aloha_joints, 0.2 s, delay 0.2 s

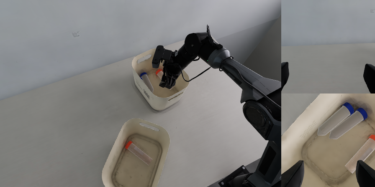R joints -2 115 -99 17 65 -52, 463 -259 166, 26 23 -94, 71 -71 2, 69. L joints -2 2 -8 0 16 7, 182 295 265, 99 -3 -10, -4 -99 -10, 99. Camera 146 29 754, 44 -25 -86, -49 -87 0
[-0.038, 0.027, -0.140, -0.008, 0.278, 0.117, 1.00, -0.033, 2.012, -1.733, 0.289, 1.137, -0.910, 0.69]

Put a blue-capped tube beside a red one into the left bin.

[-0.038, 0.027, -0.140, -0.008, 0.278, 0.117, 1.00, -0.022, 2.096, -1.751, 0.281, 1.060, -0.989, 0.70]
